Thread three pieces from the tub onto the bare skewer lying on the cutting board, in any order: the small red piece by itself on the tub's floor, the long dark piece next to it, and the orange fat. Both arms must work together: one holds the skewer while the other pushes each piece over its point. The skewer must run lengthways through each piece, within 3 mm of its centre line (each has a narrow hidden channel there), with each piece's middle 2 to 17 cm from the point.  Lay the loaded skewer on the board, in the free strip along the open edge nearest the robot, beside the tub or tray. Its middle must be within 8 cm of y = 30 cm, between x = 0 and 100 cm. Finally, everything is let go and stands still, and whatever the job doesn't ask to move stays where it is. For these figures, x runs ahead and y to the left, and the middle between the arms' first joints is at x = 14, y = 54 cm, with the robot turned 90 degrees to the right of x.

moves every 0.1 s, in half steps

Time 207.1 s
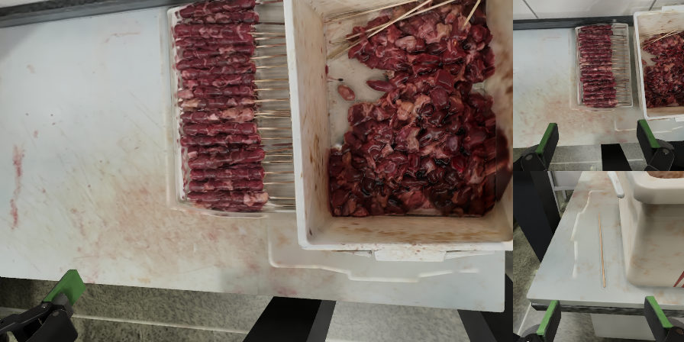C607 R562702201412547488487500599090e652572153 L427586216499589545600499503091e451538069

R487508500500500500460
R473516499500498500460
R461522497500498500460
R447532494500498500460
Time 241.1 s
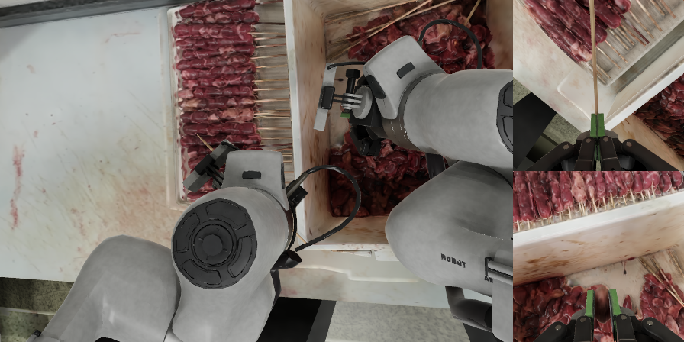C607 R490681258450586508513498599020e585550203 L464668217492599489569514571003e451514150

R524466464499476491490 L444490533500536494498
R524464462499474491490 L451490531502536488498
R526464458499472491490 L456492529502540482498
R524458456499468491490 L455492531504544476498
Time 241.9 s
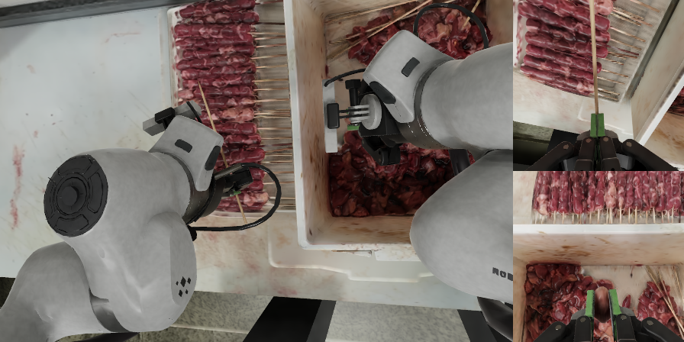C607 R493669253450586496488497599020e597546197 L446667227508599491594496535003e448516155

R523474459499476491490 L462494516504546470498
R519486464500482489490 L466494511503544469498
R518494468500486489490 L468492512501544467498
R516498472500490489490 L469492510501544467498
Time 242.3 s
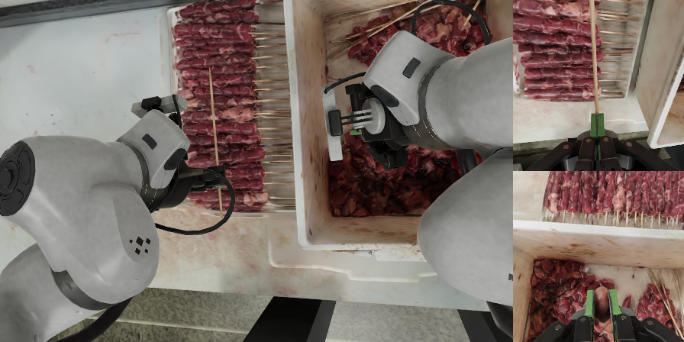C607 R494666252450586494482497598020e599545196 L441667229519598490597482516003e447517158

R516500472499492491490 L471492511502542465498
R516500474499492491490 L474494508499542466498
R516500474499492491490 L476494506499544466498
R514498479501494492490 L482494504499544468498
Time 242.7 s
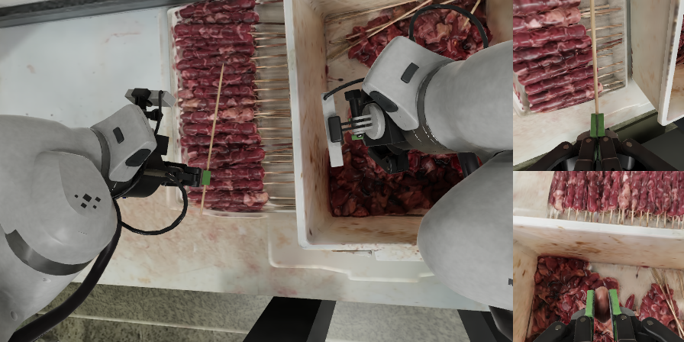C607 R495667250452587492480498598020e599544195 L435667230534593484593464491003e445520165

R511498487500496494490 L484494503498546470498
R506498494 L489496500497546471498
L496496501497546471498
L501496498495546473498
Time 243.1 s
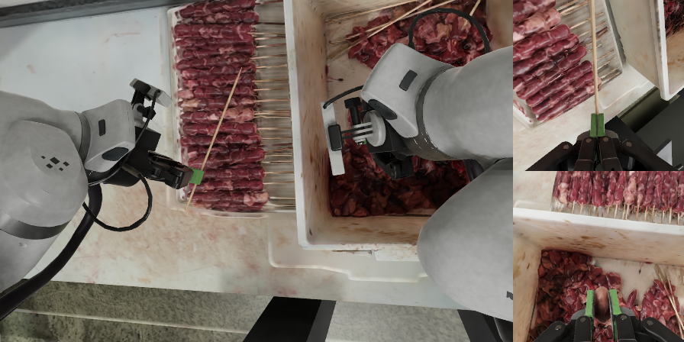C607 R496666249455589492478497597020e598542194 L432667231541588476584453473003e443523172

R496500501 L502496494494548475498
R496500501 L503494491493550478498
R496500501 L503494484490552481498
R496500501 L507492481489552483498
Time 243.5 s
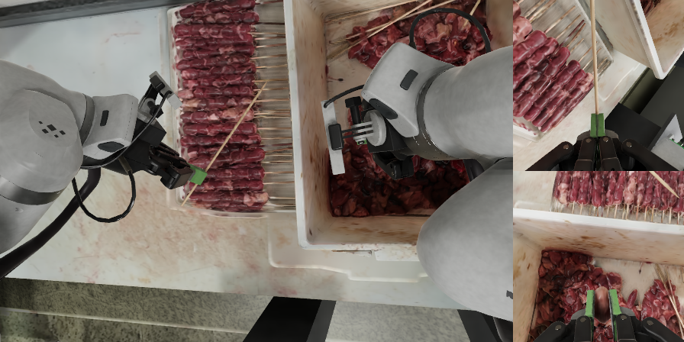C607 R496666249455589492478498598020e598542193 L434667230545581463566442453003e443528179

R496500501 L509492480488554485498
R496500501 L512490477489554488498
R496500501 L516490474489554488498
R496500501 L519488471489554490498
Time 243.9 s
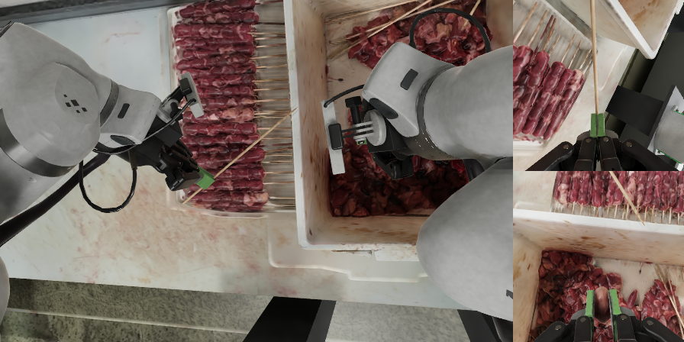C607 R496666249455589492478498598020e598542193 L436667228541577451549436441003e444532183

R496502501 L522488469488554492498
R496502501 L522488469489552496498
L520486473492546499498
L518486474493538502498
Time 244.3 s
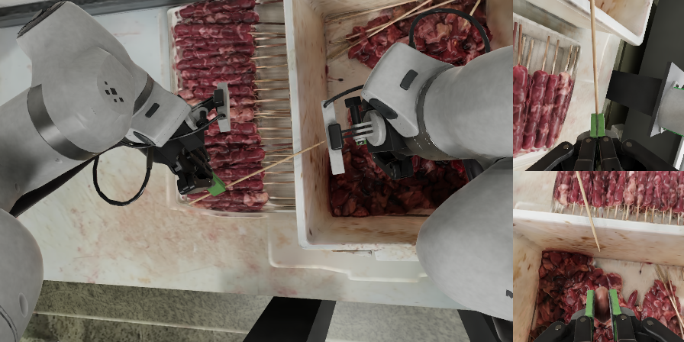C607 R496666248454589492478498598020e598542194 L441668225530573438529432433003e446534186

L510484478493530502498
L506482479493526502498
R499500504 L503482480495524502498
R499500504 L505484480495524502498
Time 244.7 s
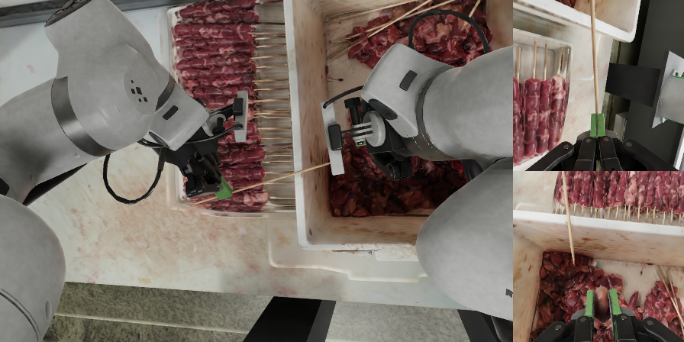C607 R496667248454588491478498598020e598542194 L444668224524572435521430431003e448534186

R501498504 L507484479494526504498
R501498504 L504484482494520504498
L499484485496514505498
L494484487496510505498
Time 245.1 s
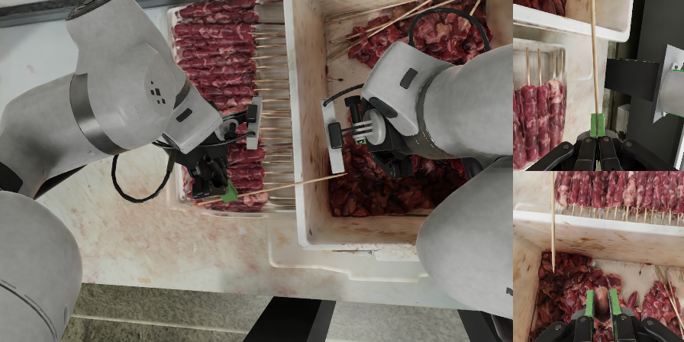C607 R496666249454588492478498598020e598542194 L446668222519571432514430430003e450534186

L489484488496506505498
L491482490496506505498
L491482490496506505498
L492484493498504506498
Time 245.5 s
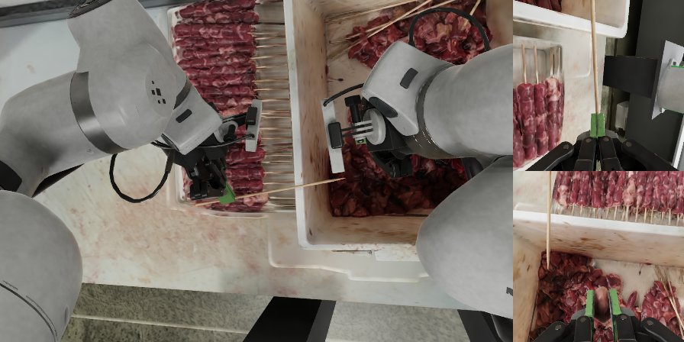C607 R496666249454588492478498598020e598542194 L445667222517570431513429431003e450534186

L498488495
L501490496
L503490497
L501492496
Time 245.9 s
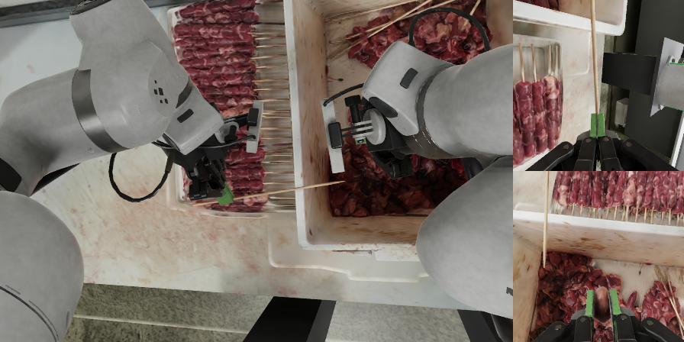C607 R496666249454588492478498598020e598542194 L445667221515570430513429431003e450534186

L499494496
L499496496
L500500494
L500502494
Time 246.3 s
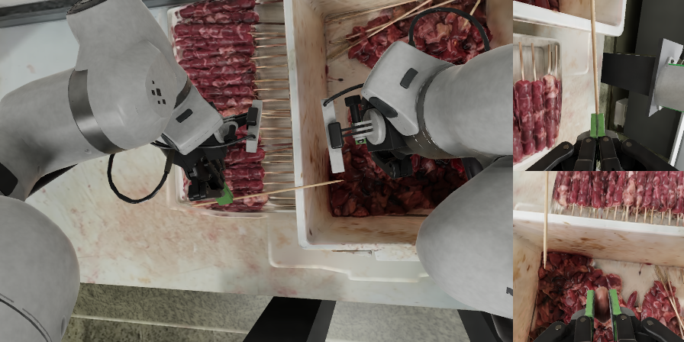C607 R496666249454588492478498598020e598542194 L445666221515570431514429431003e450533185

L499502496
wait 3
L501502503
L501502503
L499502502
L499504502
L499504502
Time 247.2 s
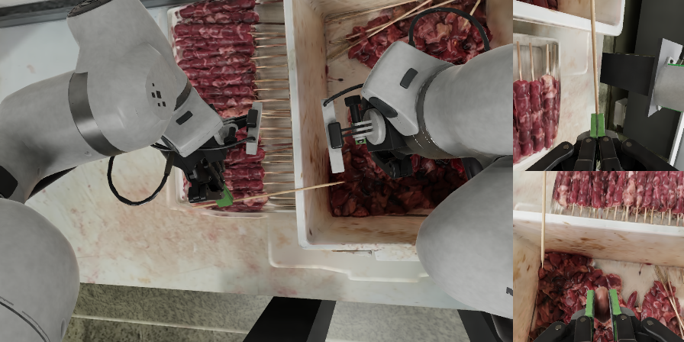C607 R496666249454588492478498598020e598542194 L445666221515570431514429431003e450533185

hold
hold
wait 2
R502500482
R506500464
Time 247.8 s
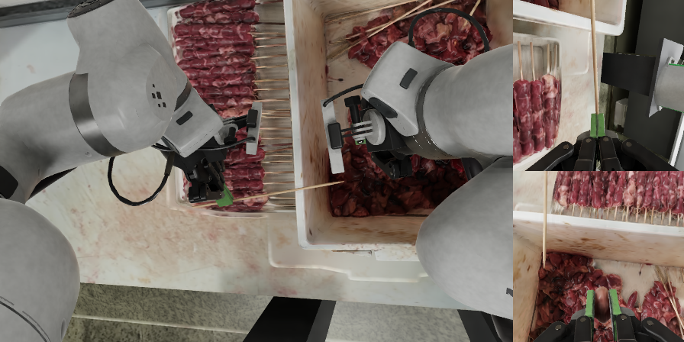C607 R496666248454588491478498598020e598542194 L444666221515571431514429431003e450533185

R509500444
R514500437
R518500438
R521500448
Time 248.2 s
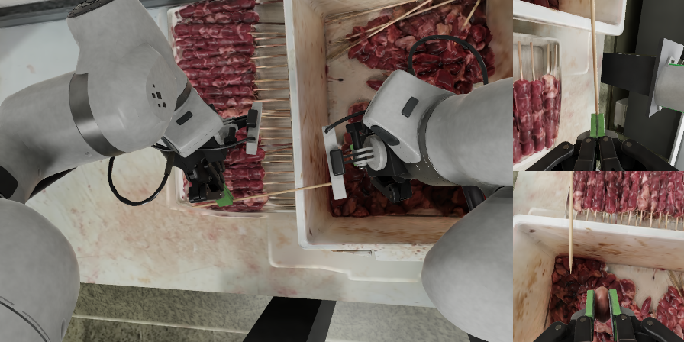C607 R495667240452587489477499597020e600541192 L444666221515571431514429431003e450533185

R520498456504504495490
R517498466504504495490
R512498472504504495490
R511498476504506495490
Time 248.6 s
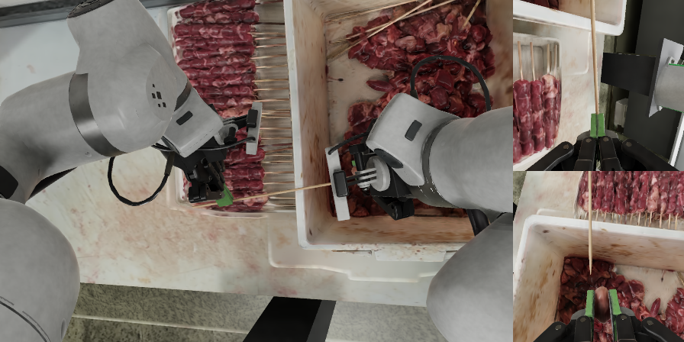C607 R496667235451587489477499597020e601540190 L444666221515571431514429431003e450533185

R505498480504506495490
R501496485504506495490
R498496489502506494490
R501498492503506492490
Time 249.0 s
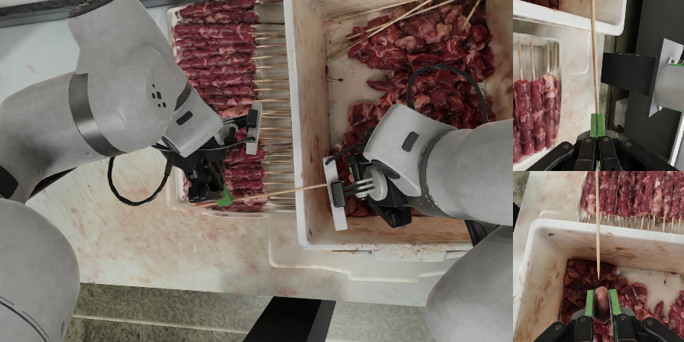C607 R495667232451587489476498597020e601539190 L444666221515571431514429431003e450533185

R501498496503506492490
R503500497503506492490
R504500499503506492490
R503500499502506494490
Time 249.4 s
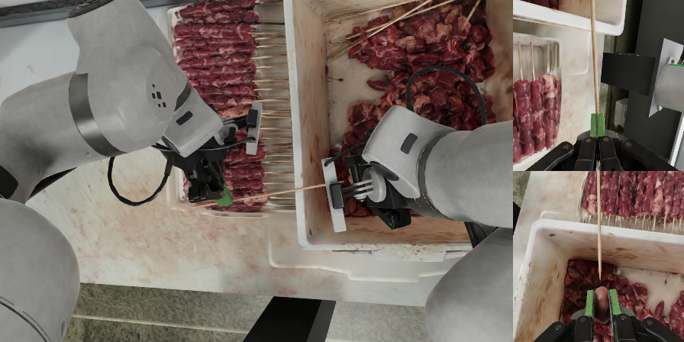C607 R495666232451587490477499597020e600539190 L444666221515571431514429431003e450533185

R503500499502506494490
R504500499502506494490
R504500499502504494490
R506502502
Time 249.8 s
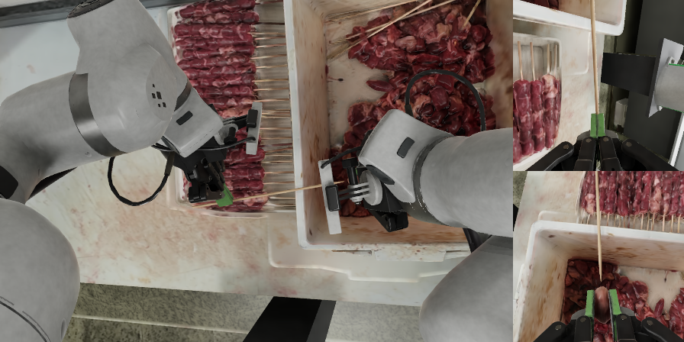C607 R495666232453588491479498598020e598537189 L444666221515571431514429431003e450533185

R506504502
R503504503
hold
hold
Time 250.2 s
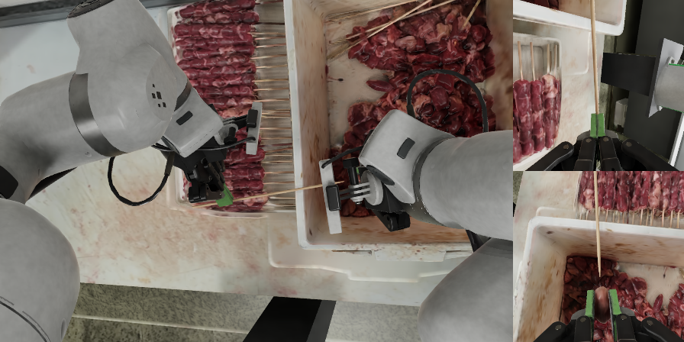C607 R496666232454589492479498598020e597535188 L444666221515571431514429431003e450533185

hold
R494500498
R494500498
R492502497
R489502496
R486502497
R484502497
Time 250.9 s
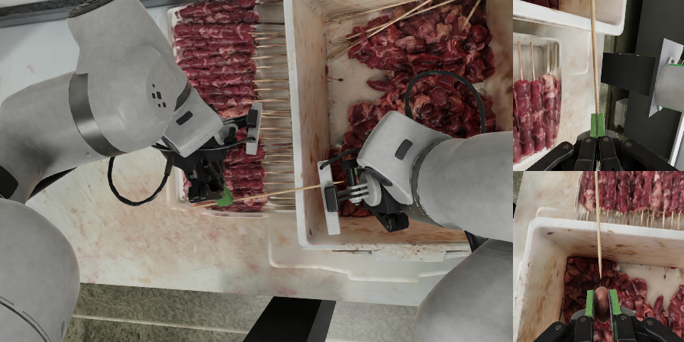C607 R495666232454589492479498598020e596535188 L444666221515571431514429431003e450533185

R482502498
R482502498
R483502500
R483500500
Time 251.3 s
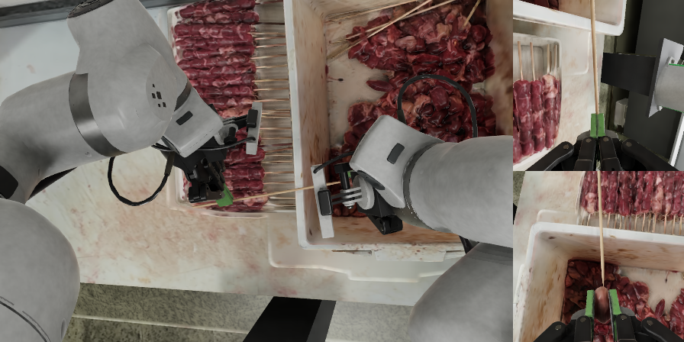C607 R493667231454589492478498598020e595535189 L444666221515571431514429431003e450533185

R482500502
R482500504
R485500505
R489500507
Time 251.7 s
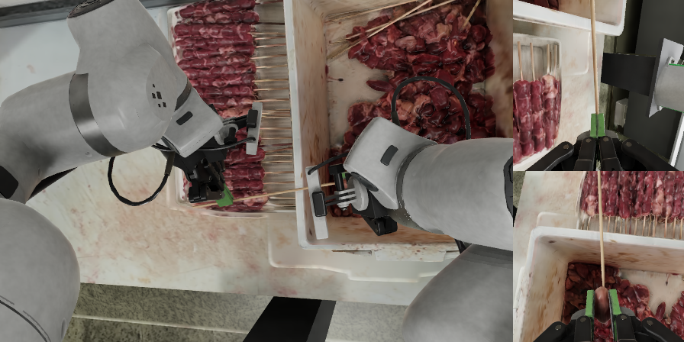C607 R492667230454588492479498598020e594536189 L444666221516571431514429431003e450533185

R492500506
R494500506
R494500504
R494500504
R494500504
R495500502
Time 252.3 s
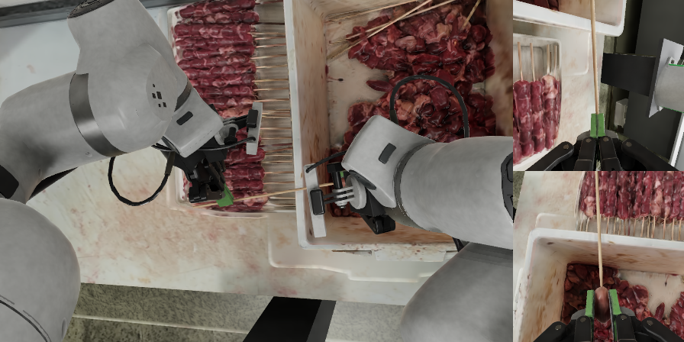C607 R491667231454588492479498598020e594536189 L445666221516570431514429431003e450533185

hold
hold
hold
hold
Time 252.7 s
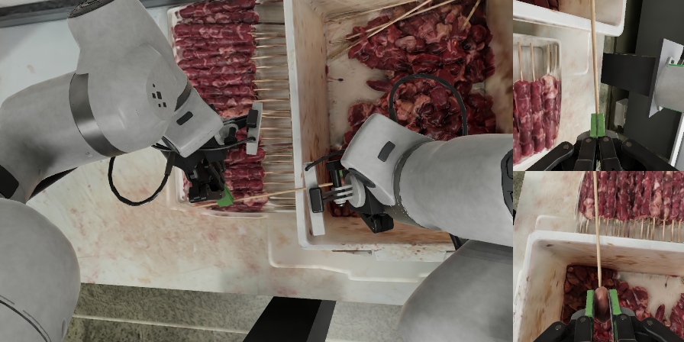C607 R491667231453588492479498598020e594536190 L445666221516570431514429431003e450533185

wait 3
R496500499
R491500497
R481500493
R475500493
